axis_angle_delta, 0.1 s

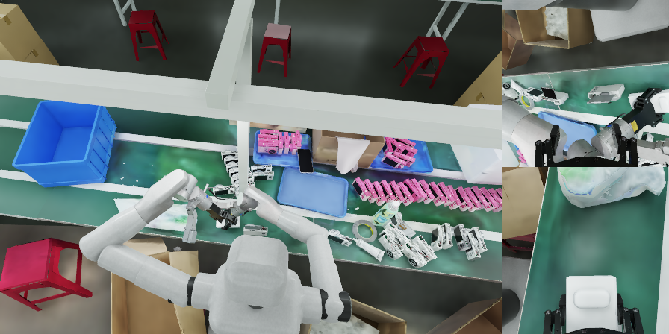R 386 182 43, -7 47 -88, 99 13 -1, 60. L 279 136 323, -8 -52 -85, 24 82 -52, 68. Camera -126 20 1350, 55 4 -84, 9 -100 2

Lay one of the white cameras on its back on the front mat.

right position: 0.2 -0.1 -0.1; rotation: -0.54 -0.79 -0.31 0.5; gripper: 1.9
left position: 0.0 0.0 0.0; rotation: -0.11 0.97 0.20 0.1; gripper: 7.0
